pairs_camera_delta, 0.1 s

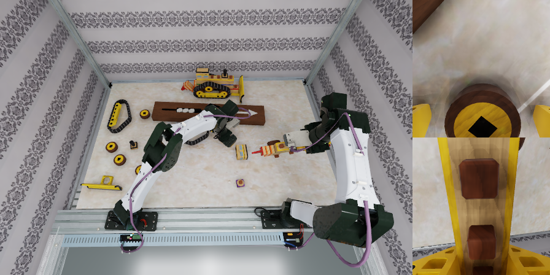R 368 20 724, 8 26 96, -13 -96 26, 31. L 82 -6 961, 21 31 93, 68 64 -36, 84. Camera 848, -1 -49 -87

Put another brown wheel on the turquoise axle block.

R: position x=+0 y=+0 z=+0 grip=-31 | L: grip=-3
